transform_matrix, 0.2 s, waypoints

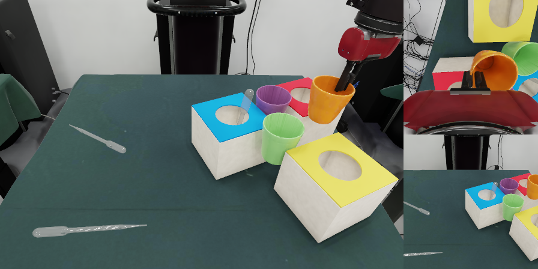R 639 263 199, 4 -11 -99, 38 -92 12, 4. Camera 1070 -35 458, -75 5 -66, 4 100 2
matrix: 0.923 0.382 0.044 0.639 0.385 -0.917 -0.108 0.263 -0.001 0.116 -0.993 0.199; gripper: 0.004

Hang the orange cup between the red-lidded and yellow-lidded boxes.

matrix: 0.921 0.386 0.048 0.639 0.389 -0.915 -0.105 0.265 0.003 0.115 -0.993 0.193; gripper: 0.000
